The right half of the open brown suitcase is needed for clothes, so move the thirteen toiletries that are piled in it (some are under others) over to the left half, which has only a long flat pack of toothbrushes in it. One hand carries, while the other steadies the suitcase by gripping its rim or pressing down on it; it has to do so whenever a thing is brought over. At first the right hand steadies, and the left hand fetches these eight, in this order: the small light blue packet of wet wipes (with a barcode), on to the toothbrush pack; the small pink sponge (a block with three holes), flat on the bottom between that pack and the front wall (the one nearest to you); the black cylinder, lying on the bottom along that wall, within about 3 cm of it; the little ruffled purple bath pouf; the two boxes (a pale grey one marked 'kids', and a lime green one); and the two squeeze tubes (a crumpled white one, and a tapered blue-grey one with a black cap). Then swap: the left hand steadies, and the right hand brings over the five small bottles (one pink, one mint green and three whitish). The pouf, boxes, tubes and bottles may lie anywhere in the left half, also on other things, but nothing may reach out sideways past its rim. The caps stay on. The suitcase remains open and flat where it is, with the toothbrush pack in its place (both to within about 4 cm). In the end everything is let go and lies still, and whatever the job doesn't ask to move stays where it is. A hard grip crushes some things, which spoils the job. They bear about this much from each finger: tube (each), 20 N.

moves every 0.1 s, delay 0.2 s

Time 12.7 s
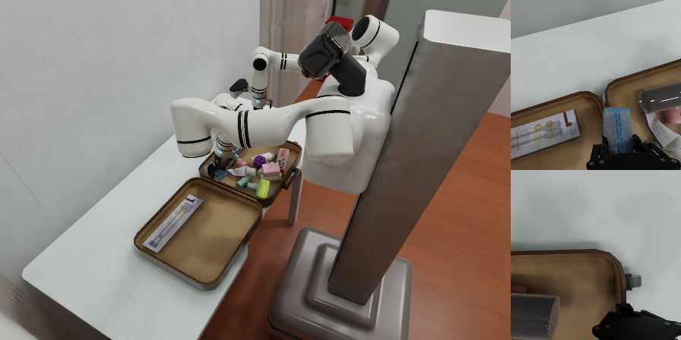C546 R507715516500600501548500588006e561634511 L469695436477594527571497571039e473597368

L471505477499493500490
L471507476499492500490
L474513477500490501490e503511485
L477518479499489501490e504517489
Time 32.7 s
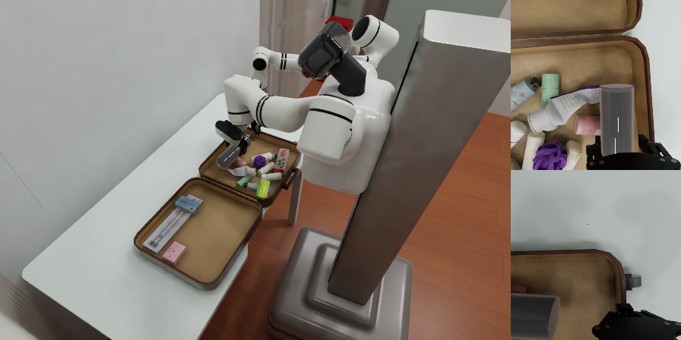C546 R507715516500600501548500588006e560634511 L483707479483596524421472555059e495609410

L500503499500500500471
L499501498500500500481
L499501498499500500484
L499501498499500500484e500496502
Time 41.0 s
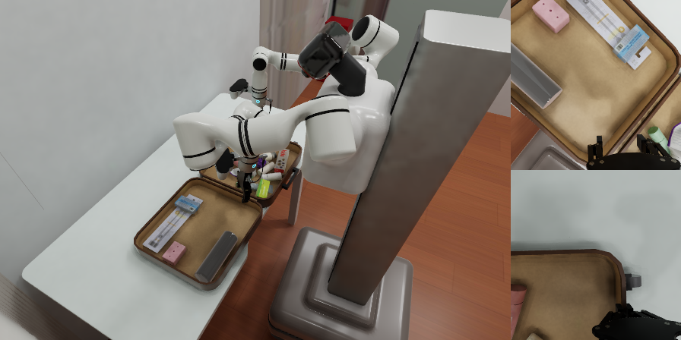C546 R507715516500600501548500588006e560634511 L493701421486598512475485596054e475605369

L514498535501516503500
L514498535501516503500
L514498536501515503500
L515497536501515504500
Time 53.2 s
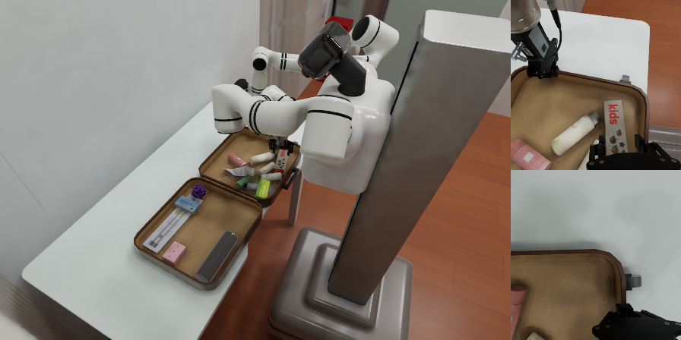C546 R507715516500600501548500588006e560634511 L528702472510592539597501475048e487609401

L502511502
L503522504501499499500
L505526506
L506525507
L506523509
L505522509
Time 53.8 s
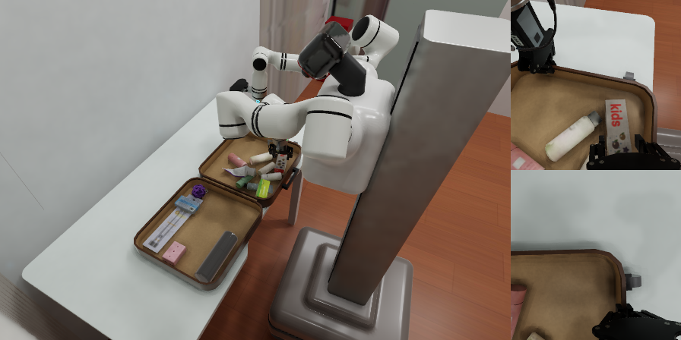C546 R507715516500600501548500588006e560634511 L529710473510591540597500476048e490614402

L505516507
L505510504
L503504502500500499474
L501502500500500500474e502506497
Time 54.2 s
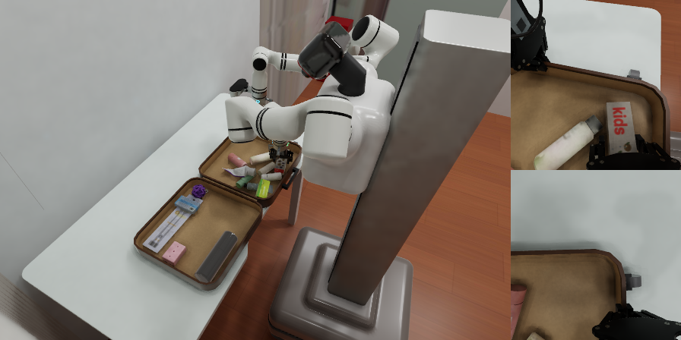C546 R507715516500600501548500588006e560634511 L530718477510591540597500476048e495618404

L500501500500500500483e501505497
L501501499500500500485
L501501499500500500485
L501500499499500500485
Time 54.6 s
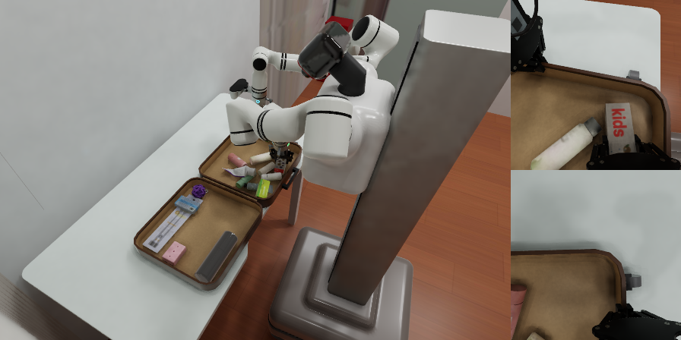C546 R507715516500600501548500588006e560634511 L530719477510591540597500475038e495620404

L500491499
L500483499
L499471502
L497465501
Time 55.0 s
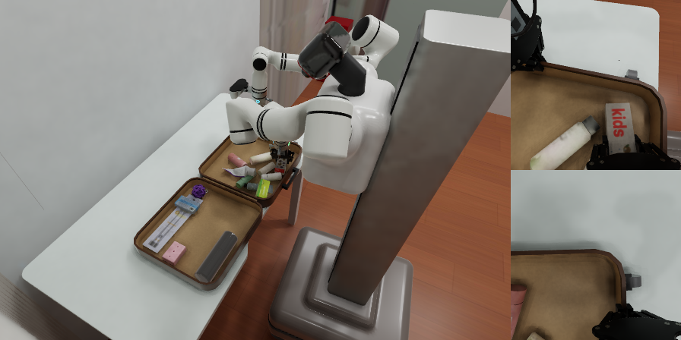C546 R507715516500600501548500588006e560634511 L531717476510592539597500475038e495618404

L497477501
L495492501
L498499501
L499499501
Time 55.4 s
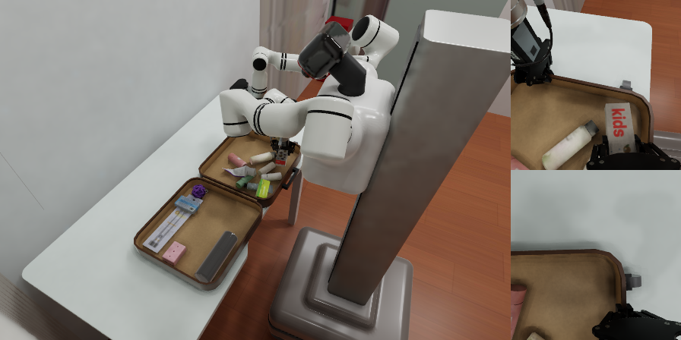C546 R507715516500600501548500588006e560634511 L531707477510591539597500475038e492613404

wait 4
L491489491500494500490
L484479482500488500490
L477482476500487501490
L475488474499489501490
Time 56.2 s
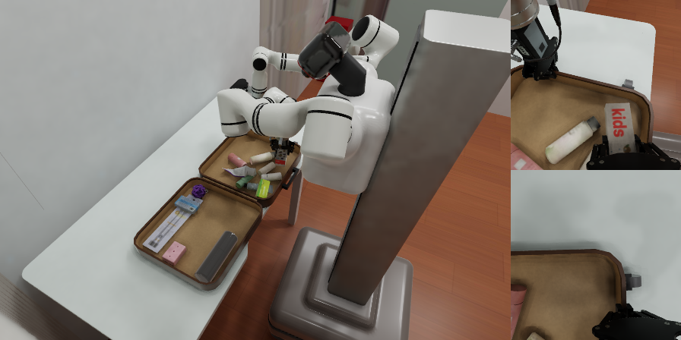C546 R507715516500600501548500588006e560634511 L529704474508591540598499482038e490612402

L474493473499490500490
L474495473500490500490
L473499471499491500490
L474500471499491500490
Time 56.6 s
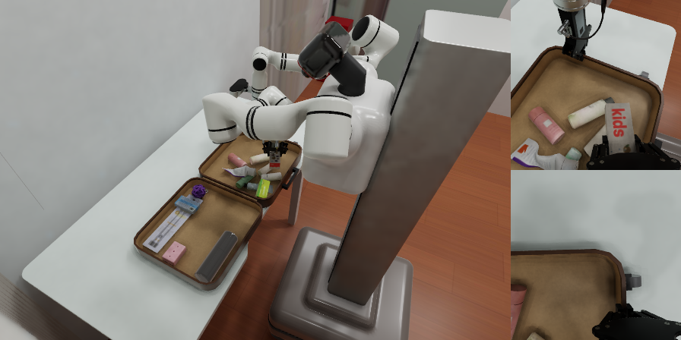C546 R507715516500600501548500588006e560634511 L520699464502592540600499498038e483610393

L473501471499489500490
L475501471499490500490
L475501471499490500490
L475501471499489500490
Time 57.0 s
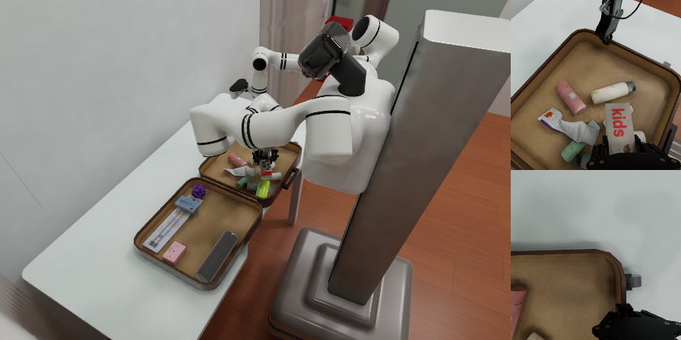C546 R507715516500600501548500588006e560634511 L510699453497592539599498511038e478610382

L475501470499489501490
L475501470499490501490
L476501470499490500490e499502465
L475501470499489500490e501501465
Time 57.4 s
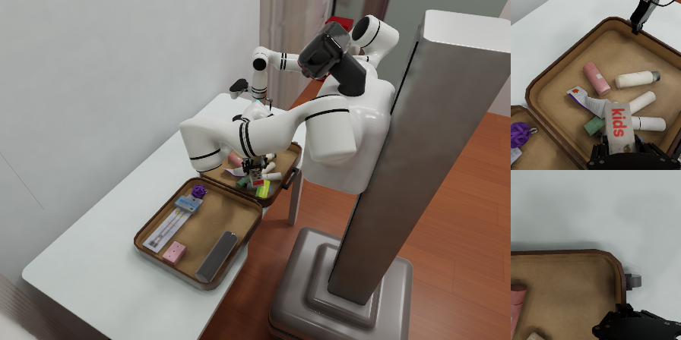C546 R507715516500600501548500588006e560634511 L501699441491592537597499526038e476610370

L476501470499489499490
L476501470499489500490
L476501470499489500490
L476501470499490500490
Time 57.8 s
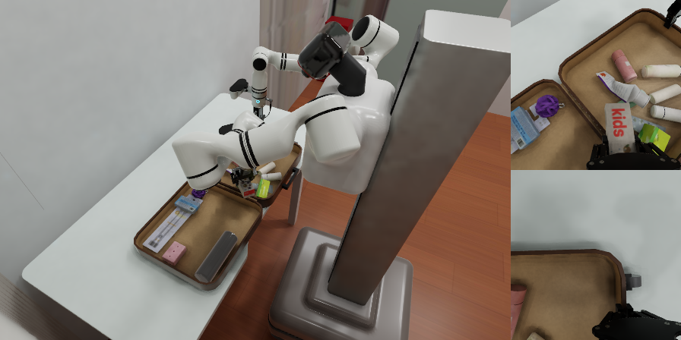C546 R507715516500600501548500588006e560634511 L492699431487593535593499538038e476609359

L475500471499490500490
L477500470499489499490
L477500471500489499490
L477501470499489500490
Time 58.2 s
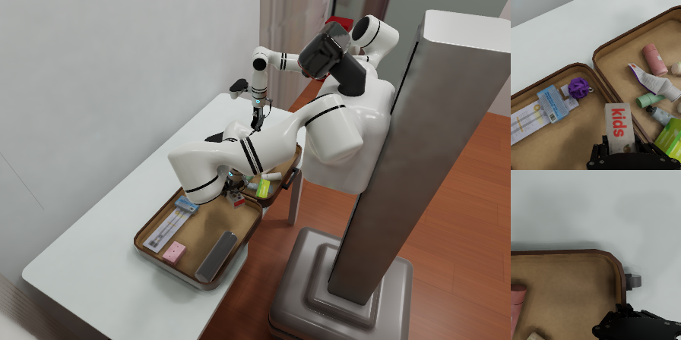C546 R507715516500600501548500588006e560634511 L483699420482593531586500551038e477606347

L476501469499489500490
L476500470499490500490
L475501469499490500490
L475502470499491500490
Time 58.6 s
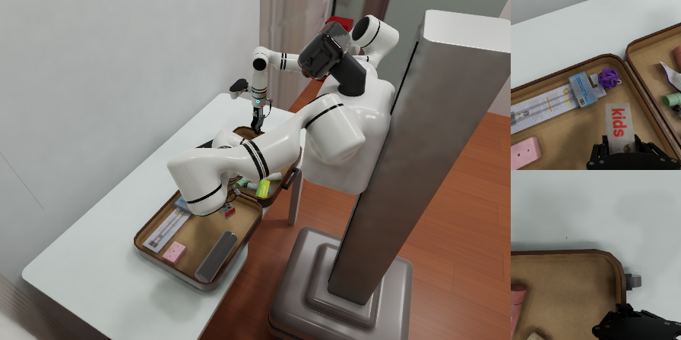C546 R507715516500600501548500588006e560634511 L474699409478593528578499563038e480601338

L476505470499490500490
L476507471499489500490
L479513472499488499490
L480517474499486499490
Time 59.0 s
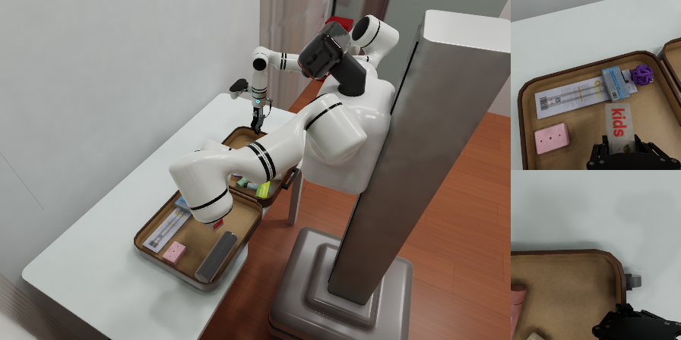C546 R507715516500600501548500588006e560634511 L464700397475594524569500572038e483596331

L485524479499487500490
L489529486500489500490
L497531493500494499490
L501530497
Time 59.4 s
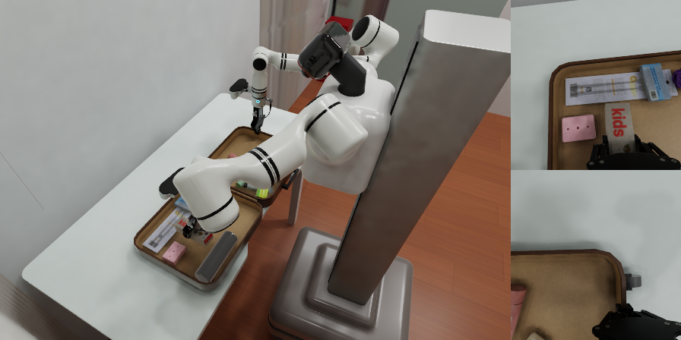C546 R507715516500600501548500588006e560634511 L454708386470594517553502585038e486600328

L503518502
L502511502
L501509501
L502507500500500500514
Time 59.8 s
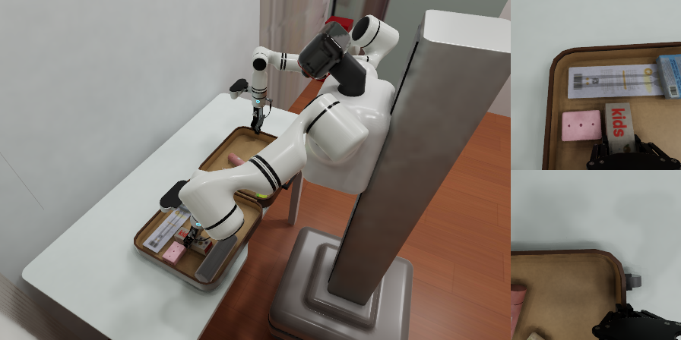C546 R507715516500600501548500588006e560634511 L453717384470594516550501587038e487607329

L503503500500500499508
L502502500500500499505
Le503503498
hold
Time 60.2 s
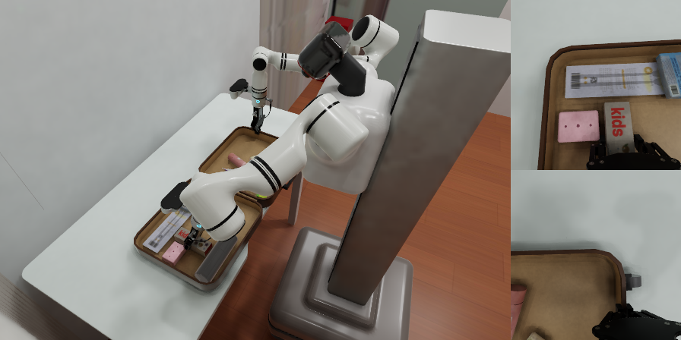C546 R507715516500600501548500588006e560634511 L454718385471594516550501587046e487608330

L502502499
L501484499
L500466501
L497474500
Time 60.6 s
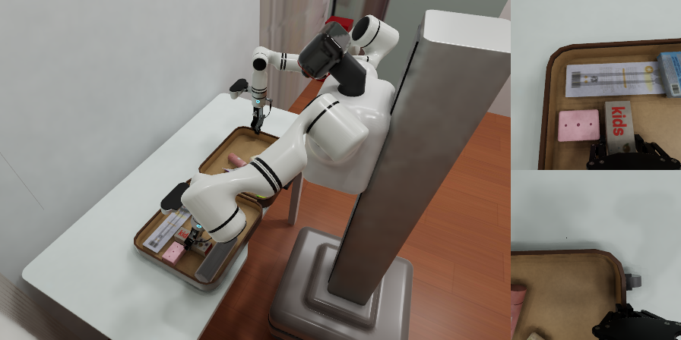C546 R507715516500600501548500588006e560634511 L454718384471594516550501587045e487608329

L497491497
hold
hold
hold
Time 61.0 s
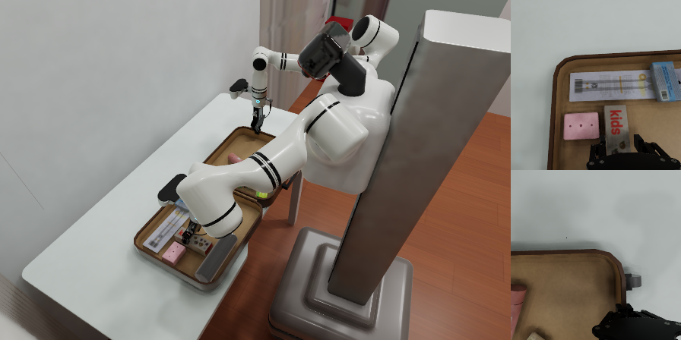C546 R507715516500600501548500588006e560634511 L454710385471594516550501587045e486603328

L511497509498506500500
L521494519496512501500
L526493527496516500500
L526493527496516500500
